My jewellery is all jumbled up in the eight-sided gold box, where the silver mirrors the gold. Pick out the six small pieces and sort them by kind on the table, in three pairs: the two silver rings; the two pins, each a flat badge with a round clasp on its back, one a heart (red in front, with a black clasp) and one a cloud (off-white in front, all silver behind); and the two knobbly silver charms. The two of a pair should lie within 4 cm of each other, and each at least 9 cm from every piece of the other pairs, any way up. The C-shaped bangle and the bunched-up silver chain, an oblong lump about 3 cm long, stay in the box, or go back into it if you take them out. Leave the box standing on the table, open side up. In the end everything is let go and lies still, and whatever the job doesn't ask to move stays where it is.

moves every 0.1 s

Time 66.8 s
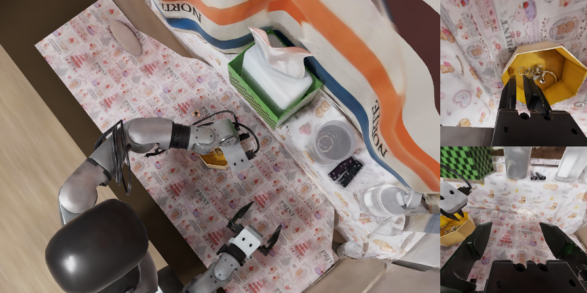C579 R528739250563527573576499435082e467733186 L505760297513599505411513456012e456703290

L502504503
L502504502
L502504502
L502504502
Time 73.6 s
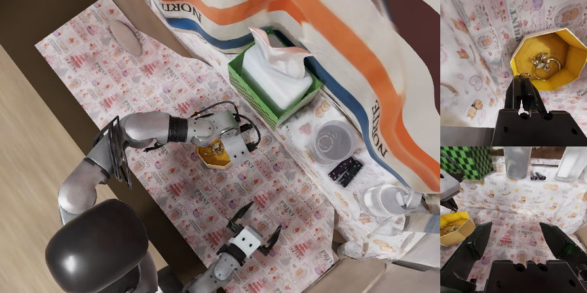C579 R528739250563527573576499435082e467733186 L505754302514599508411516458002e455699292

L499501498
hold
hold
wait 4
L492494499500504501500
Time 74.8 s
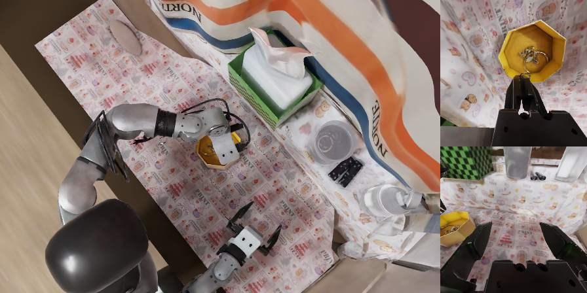C579 R528739250563527573576499435082e467733186 L498751301512599505408513464002e448696296

L485500494500505502500
L485500495500504502500
L484501496500504502500
L483502496500504501500
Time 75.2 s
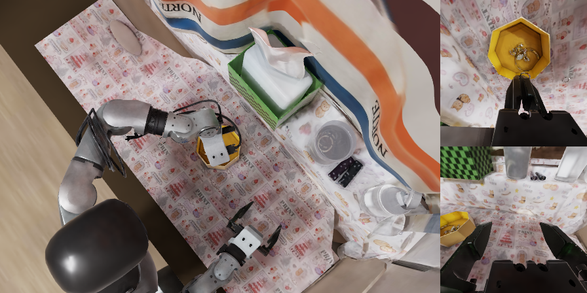C579 R528739250563527573576499435082e467733186 L493750300511599504406512468002e444696299

L483502496500504501500
L484501496500504501500
L486501496500504501500
L485501496499504501500
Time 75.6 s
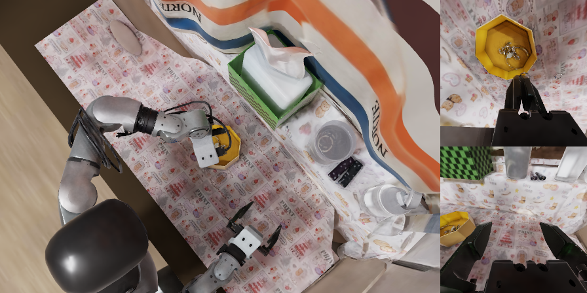C579 R528739250563527573576499435082e467733186 L487750299509600504405510472002e438695300

L484502496499504502500
L484501496499504502500
L484502495500505501500
L484502496500504501500
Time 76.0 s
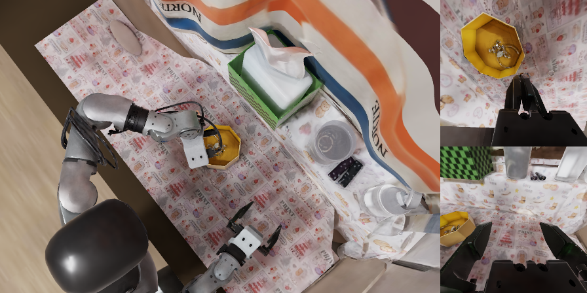C579 R528739250563527573576499435082e467733186 L481750298508600503403508476002e434694301

L484504496500505501500
L485505496499505501500
L484507496499505502500
L485507497500505502500
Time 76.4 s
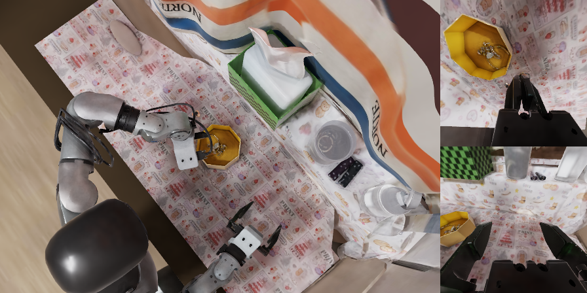C579 R528739250563527573576499435082e467733186 L475751297506600501402506480002e429693302

L486507497500504501500
L487509498500504501500
L487511497500504501500
L487513498500505501500
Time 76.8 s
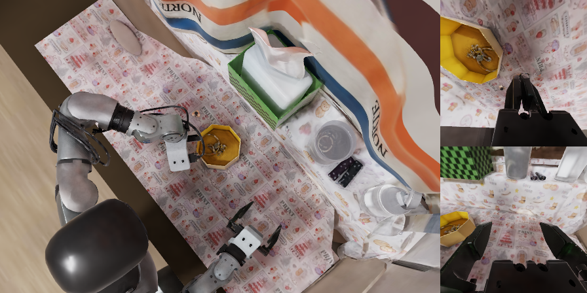C579 R528739250563527573576499435082e467733186 L471754297505600501401505484002e426693301

L487513498500504501500
L488513498500504501500
L488512498500504501500
L487513498500504502500
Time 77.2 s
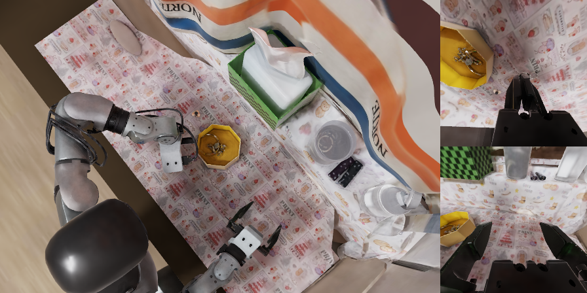C579 R528739250563527573576499435082e467733186 L467758296504600500401504488002e423694301

L487513498500505502500
L486514498500505502500
L487513498500504501500
L489515498500503501500
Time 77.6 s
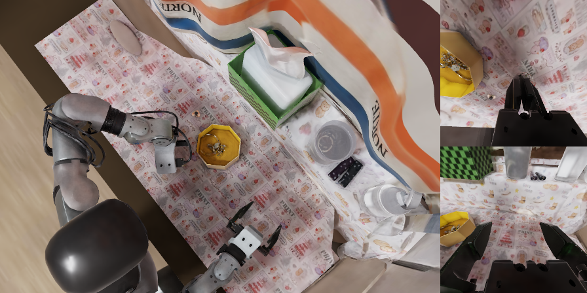C579 R528739250563527573576499435082e467733186 L463762296503600500400503493002e422695301

L493517499
L494518499
L496515500
L496513500
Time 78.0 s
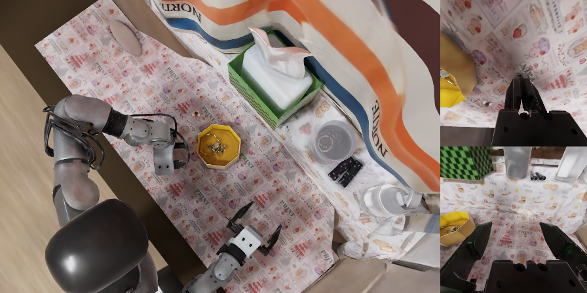C579 R528739250563527573576499435082e467733186 L462767295503600500400503494002e422697301

L497509500
L497506500
L497503500500501501514
L497503499500501501508
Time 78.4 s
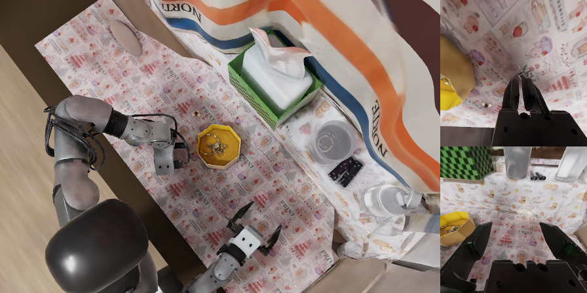C579 R528739250563527573576499435082e467733186 L462768296503600500400503494009e422697301

L497503499
L497503499
L497503499
L497503499
L497503499
L497493499
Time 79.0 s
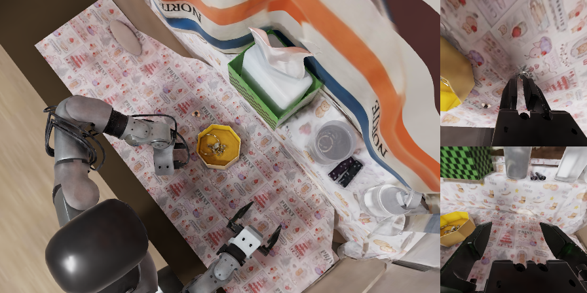C579 R528739250563527573576499435082e467733186 L461768296502600501400502494011e422697301

L498482499
L499468498
L501459497
L500473497
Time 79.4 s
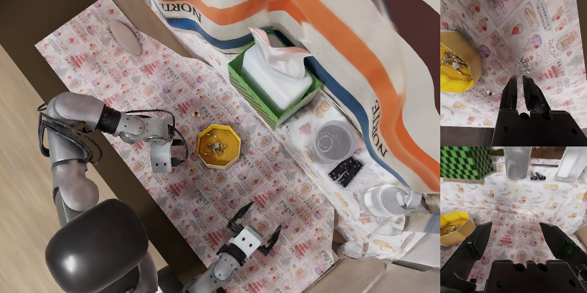C579 R528739250563527573576499435082e467733186 L461757296502600502400503494011e419692301

L500490496
L500500497
hold
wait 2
L505497498499504500513
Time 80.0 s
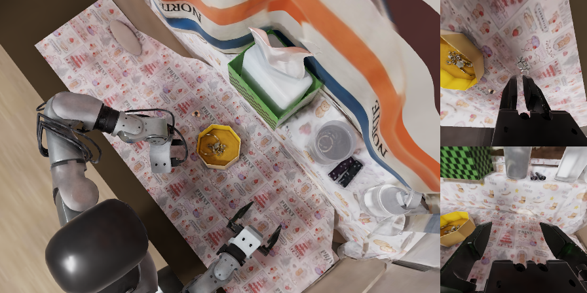C579 R528739250563527573576499435082e467733186 L461756295502600501400502495013e419691301

L511495498500508500513
L515494499500510500508
L513495500501509500500
L513495501502509499500
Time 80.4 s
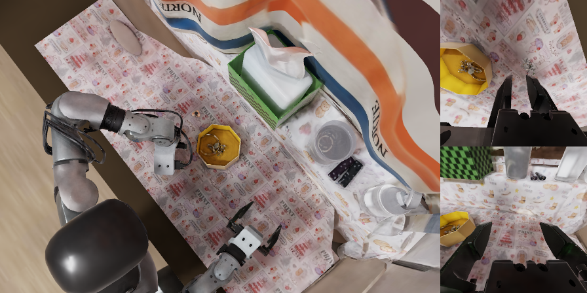C579 R528739250563527573576499435082e467733186 L465755294502600499400502506023e423692301

L515494501502510499500
L517493501502511499500
L516493502502510499500
L516494501502510499500
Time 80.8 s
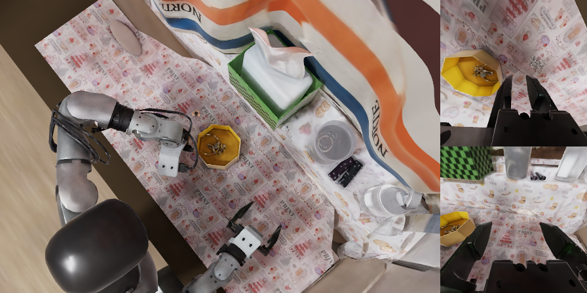C579 R528739250563527573576499435082e467733186 L471753293502600500402502519023e427692302

L516494501501510499500
L517494501501511499500
L516495502502510499500
L517496501502510499500
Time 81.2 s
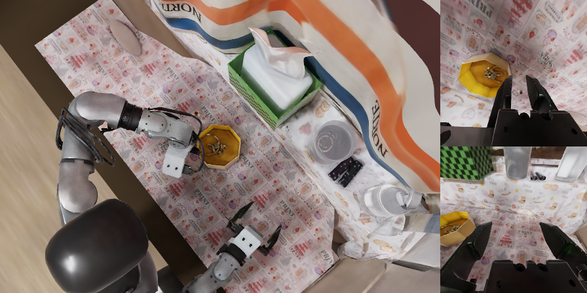C579 R528739250563527573576499435082e467733186 L476752293503600500405503532023e432693301

L517497502502510499500
L518497502502511499500
L517498502502510499500
L516499502502511499500
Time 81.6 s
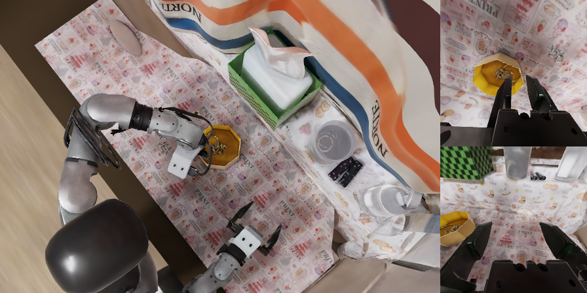C579 R528739250563527573576499435082e467733186 L482751292504600501410503544023e437694301

L516500502502511500500
L517501502502512499500
L515501502501510499500
L514503503501510499500
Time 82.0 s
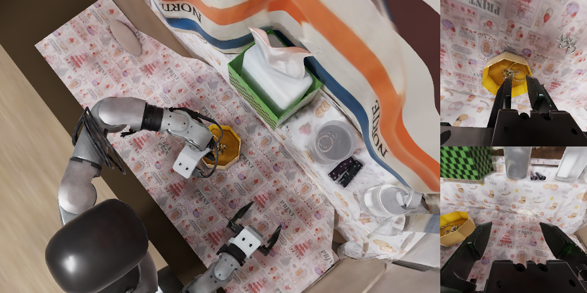C579 R528739250563527573576499435082e467733186 L487752292504600501417503556023e443695299

L513505502502510499500
L513507502502510499500
L512507503502509499500
L509503503502506499500
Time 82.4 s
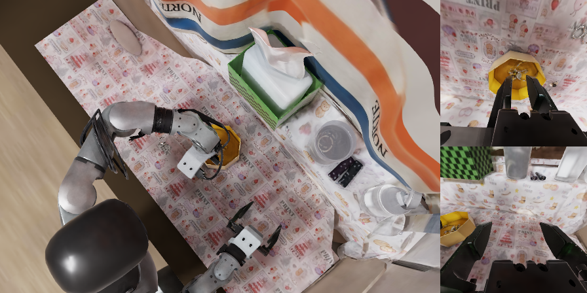C579 R528739250563527573576499435082e467733186 L491755291505600501424503565023e447696297

L507503504502505499500
L507504502501506499500
L508505502501507499500
L507504503501506499500
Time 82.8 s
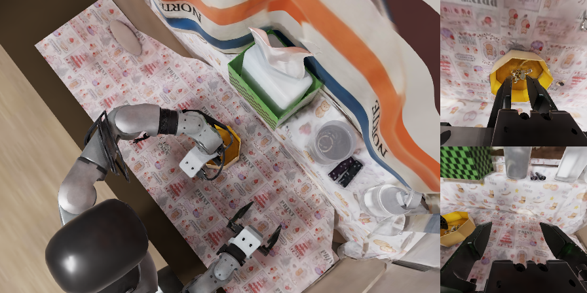C579 R528739250563527573576499435082e467733186 L493758291505600501429503571023e450697295

L507503503502505499500
L506503503502505499500
L506503503502505499500
L505502503501504499500
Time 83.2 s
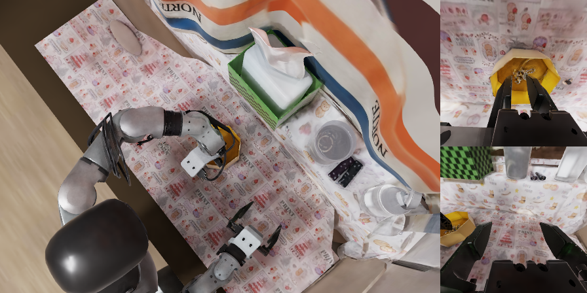C579 R528739250563527573576499435082e467733186 L495760291506600501434503575023e452698294

L505500503501503499500
L504500503
L504501502
L503502502501502500500
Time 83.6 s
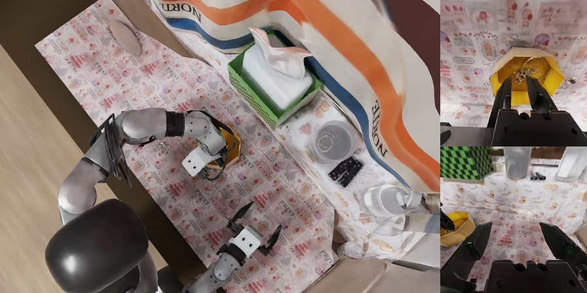C579 R528739250563527573576499435082e467733186 L496761291506600501435503576023e453698293

L503503502
L503504503502502500500
L503504503
L502504503501502499500
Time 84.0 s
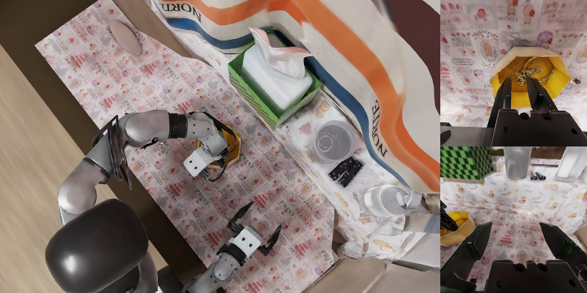C579 R528739250563527573576499435082e467733186 L497762291506600501437503577023e455699292

L502504502
L502504502501502500500
L501502502
L500500503
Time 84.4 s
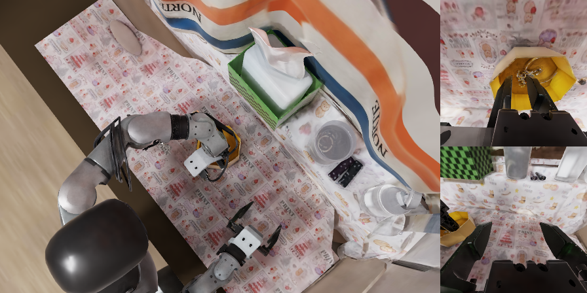C579 R528739250563527573576499435082e467733186 L497764291507600501438503579023e456700291

L500499503
L500499503
L500499503
L501499502
L500499503
L500499503
L500499502
L500499502
L501499503
L500499503
L500499503
L501499502
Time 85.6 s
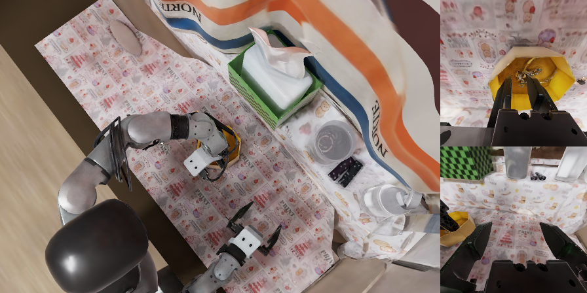C579 R528739250563527573576499435082e467733186 L497764291506600501438503579023e456700291

L501499502
L501499502
L501499502
L500499502
L500499502
L501499502
L501499502
L501499502
L500498502
L500499502
L501499502
L501499502
L501499502
L501499503
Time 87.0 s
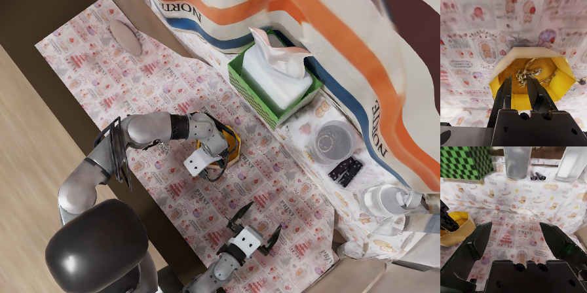C579 R528739250563527573576499435082e467733186 L497764291506600501438503579023e456700291

L501499503
L500498502
L501498502
L502501503
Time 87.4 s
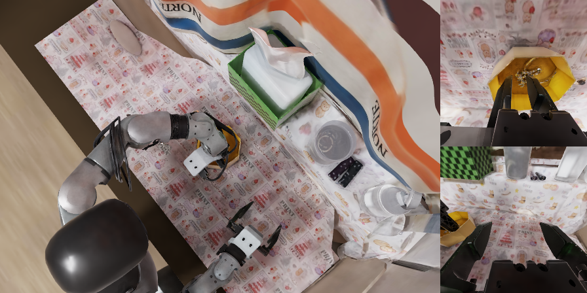C579 R528739250563527573576499435082e467733186 L497764291506600501438503579023e456700291

L504503505
L503506505
L501507506
L500505504
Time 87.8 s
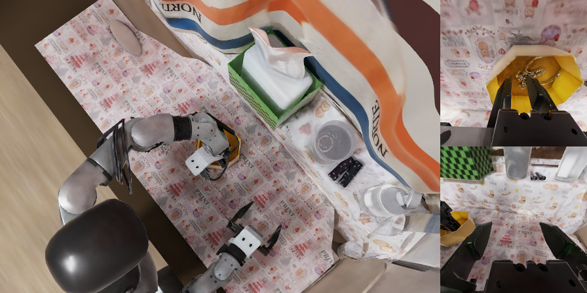C579 R528739250563527573576499435082e467733186 L498766292507600501438503579023e457700290

L500502503
L500499503501500500495
L500499503501500500495
L501499502501500500492
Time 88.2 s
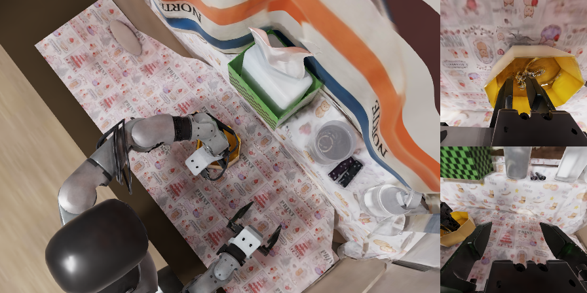C579 R528739250563527573576499435082e467733186 L498766292506600501438503579020e457701290

L501499502501500500492
L501499502501500500492
L501499502501500500493
L501499502501500500495
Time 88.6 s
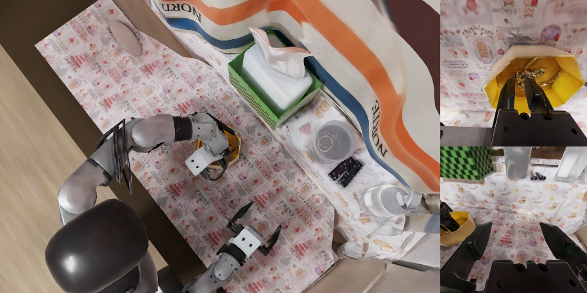C579 R528739250563527573576499435082e467733186 L498766292506600502439503579016e457700290

L500499502501500500495
L500484502501500500506
L500470502
L502467499500493499500
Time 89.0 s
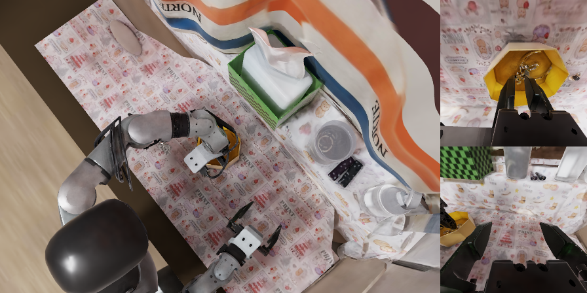C579 R528739250563527573576499435082e467733186 L497761294505600503437501578016e456698291

L503473495499485498500
L503479496499479499500
L504480496499477499500
L503488497499485499500
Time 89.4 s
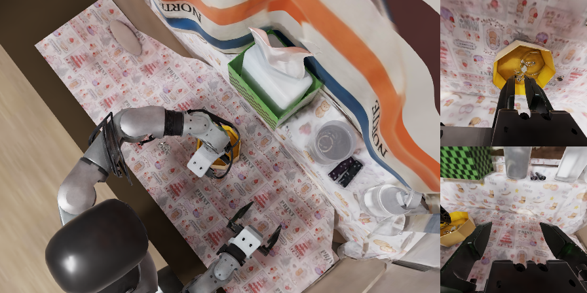C579 R528739250563527573576499435082e467733186 L497755293504600504422501562016e453696294

L503494499499493498500
L503497499
L503497500
L502497500
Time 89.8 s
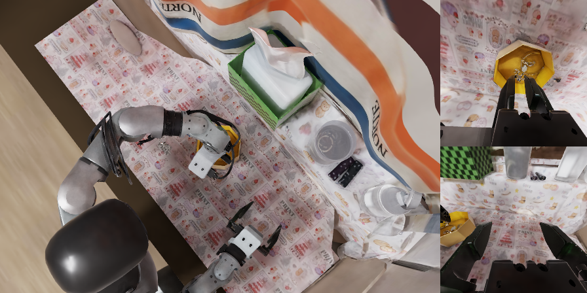C579 R528739250563527573576499435082e467733186 L497754293505600504419501559016e452696294

L502497500
L502498500
L502498500
L502497500
L502497500
L502497500
L502497500
L502497500
L502498500
L502498500
L501498500
L501498500
L502498500
L502499500
hold
L502498500
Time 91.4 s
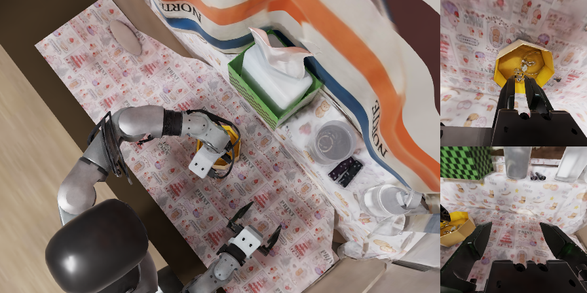C579 R528739250563527573576499435082e467733186 L497754293505600504419502559016e452696294

L501498499
L501499499
L502498500
L501499500
hold
L502499500
L498496495500496500500
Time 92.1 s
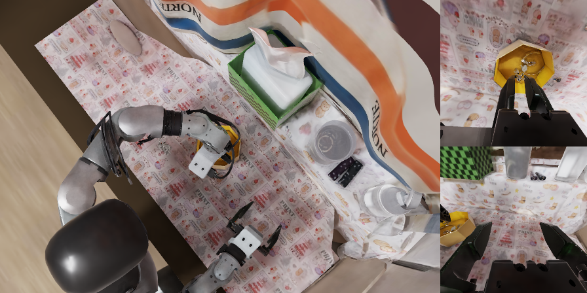C579 R528739250563527573576499435082e467733186 L497754293505600504419502559016e452696295

L495494491499493500500
L493492486498491500500
L493493486498491500500
L493494485499490500500
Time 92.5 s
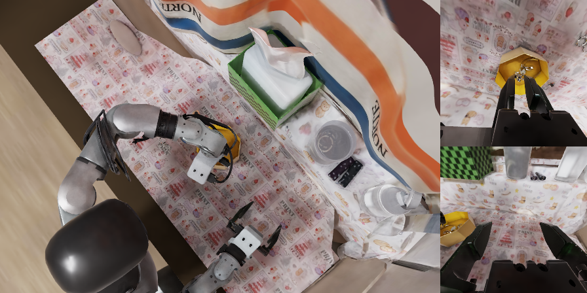C579 R528739250563527573576499435082e467733186 L495752289505600504413502550016e449695296

L492496485499490500500
L492497484499490500500
L492497485499490500500e498493502
L493497487499492500500e500492501
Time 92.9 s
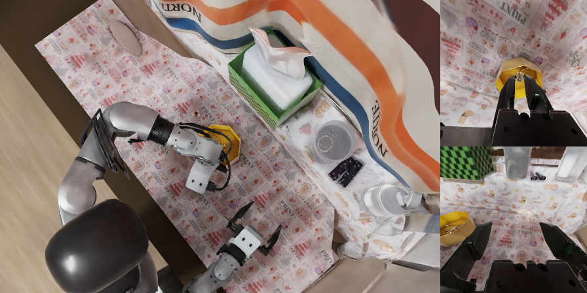C579 R528739250563527573576499435082e467733186 L492750284504600503408503539016e448695297

L491500488499491501500
L490503487499491501500
L491502486499490500500
L490503486499489501500
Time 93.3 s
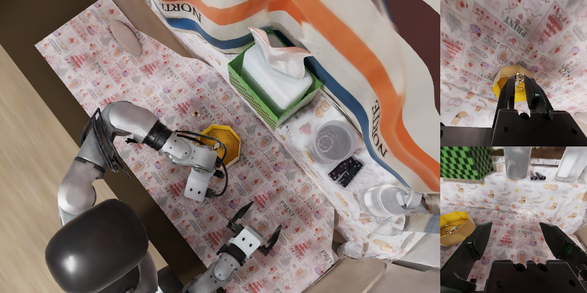C579 R528739250563527573576499435082e467733186 L489751279503600502404502529016e448694297

L492502489499491501500
L494505491499492500500
L495509491499491500500e504500498
L495512490499490500500e506502497
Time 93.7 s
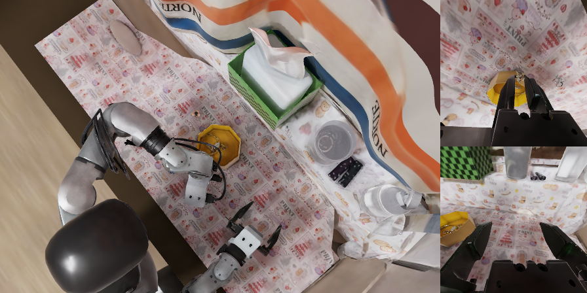C579 R528739250563527573576499435082e467733186 L487753275503600501402502518016e448695297

L493513490500489501500
L495510494500492500500
L495510495500493500500
L496512495500492500500
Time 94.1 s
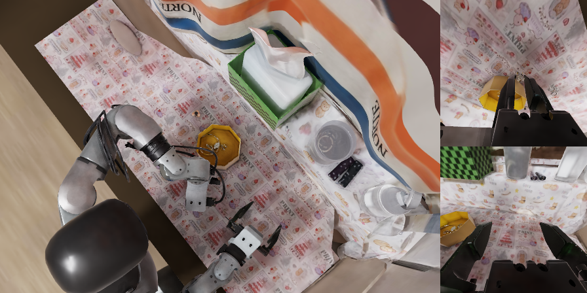C579 R528739250563527573576499435082e467733186 L485756273502600501400502507016e449697296

L495515493499491500500
L496515493499491500500
L497513495500492500500
L499513496500495500500
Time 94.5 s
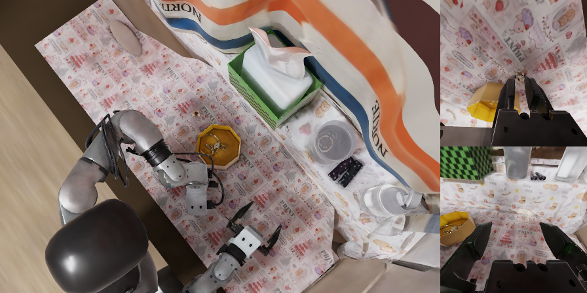C579 R528739250563527573576499435082e467733186 L483761270501600500400501497016e450702294

L499515499501497499500
L499515500501498499500
L500513500
L502510501
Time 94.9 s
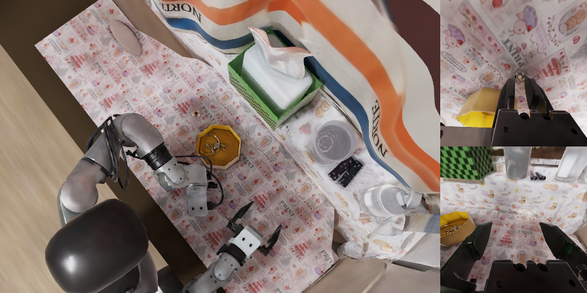C579 R528739250563527573576499435082e467733186 L483766269501600500400501494016e450704293

L501506501
L501503501
L501502500500501500514
L500502500500501500510
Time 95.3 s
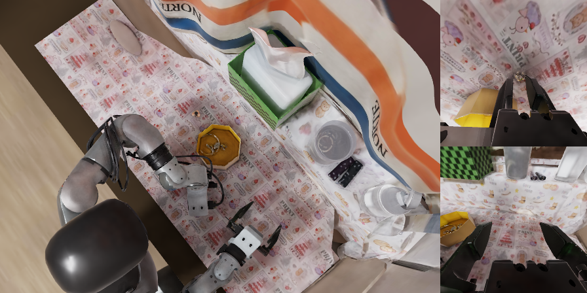C579 R528739250563527573576499435082e467733186 L483767270501600500400501493023e450705293

L500501499500501500505
hold
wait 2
L500491499
L500481500
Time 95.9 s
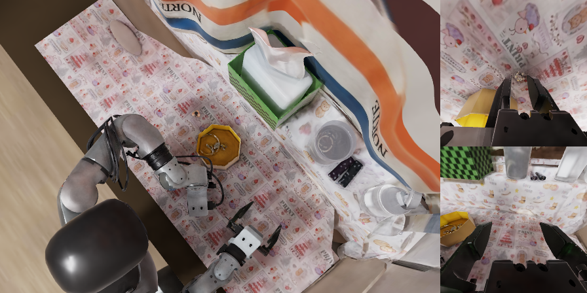C579 R528739250563527573576499435082e467733186 L483767270501600500400501494026e450705293

L500467500
L500459499
L499473498
L499490498
